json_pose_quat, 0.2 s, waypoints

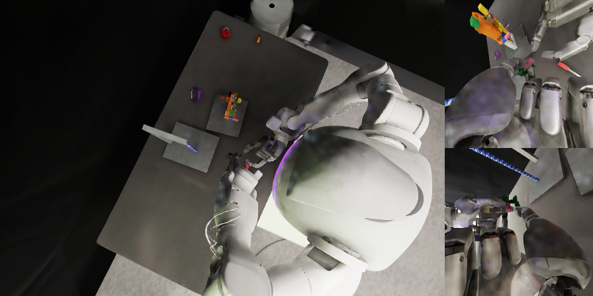R 290 12 153, 81 58 -2, 51 -73 -45, 26, tips -52 -69 199, -49 -101 198, -29 -70 100, -9 -76 95, 8 -85 85. L 322 35 159, 7 -82 -57, -18 55 -82, 9, tips -41 88 189, -41 105 190, -23 78 97, -4 79 90, 17 85 83. Camera 347 107 1089, 4 -9 -100, -90 -44 0
{"right": {"position": [0.290, 0.012, 0.153], "rotation": [0.361, -0.713, -0.054, -0.598], "gripper": 0.026, "thumb": [-0.052, -0.069, 0.199], "index": [-0.049, -0.101, 0.198], "middle": [-0.029, -0.070, 0.100], "ring": [-0.009, -0.076, 0.095], "little": [0.008, -0.085, 0.085]}, "left": {"position": [0.322, 0.035, 0.159], "rotation": [0.011, 0.096, -0.880, 0.466], "gripper": 0.009, "thumb": [-0.041, 0.088, 0.189], "index": [-0.041, 0.105, 0.190], "middle": [-0.023, 0.078, 0.097], "ring": [-0.004, 0.079, 0.090], "little": [0.017, 0.085, 0.083]}}

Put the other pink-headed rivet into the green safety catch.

{"right": {"position": [0.290, 0.013, 0.157], "rotation": [0.376, -0.730, -0.024, -0.570], "gripper": 0.028, "thumb": [-0.051, -0.070, 0.199], "index": [-0.048, -0.101, 0.198]}, "left": {"gripper": 0.000, "thumb": [-0.041, 0.087, 0.190]}}
